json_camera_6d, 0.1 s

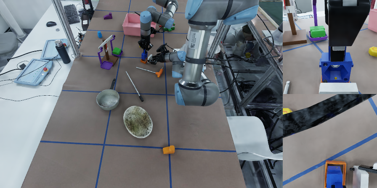R 32 -354 1387, 1 59 81, 84 43 -32, 13. L 79 -295 1414, -70 -7 71, 56 -67 49, 54. Camera 1015, 0 -59 -81
{"right": {"position": [0.032, -0.354, 1.387], "rotation": [0.539, -0.685, 0.491, 0.842, 0.431, -0.324], "gripper": 0.013}, "left": {"position": [0.079, -0.295, 1.414], "rotation": [-0.441, -0.738, -0.511, 0.557, -0.672, 0.489], "gripper": 0.054}}

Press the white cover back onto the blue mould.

{"right": {"position": [0.032, -0.354, 1.387], "rotation": [0.538, -0.685, 0.491, 0.843, 0.429, -0.324], "gripper": 0.000}, "left": {"position": [0.064, -0.309, 1.410], "rotation": [-0.443, -0.735, -0.513, 0.551, -0.675, 0.491], "gripper": 0.013}}
